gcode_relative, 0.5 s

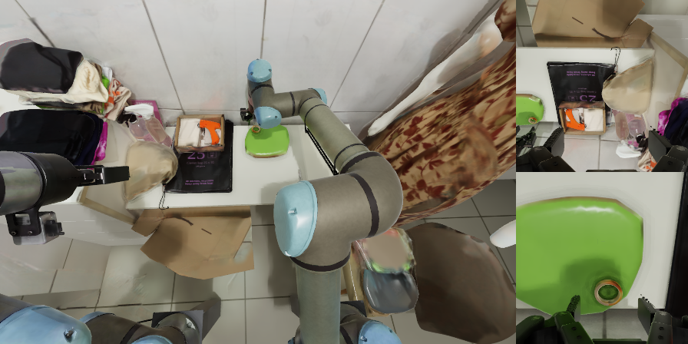R 775 -17 108, 17 0 -99, 0 100 0, 64. L 381 327 443, 50 -1 -87, 0 100 -2, 88. Camera 175 33 850, 44 -5 -90, -5 -100 3

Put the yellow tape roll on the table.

T1 G91 G1 X2.3 Y1.0 Z-19.5 A0.0 B0.0 C0.0 S64.2
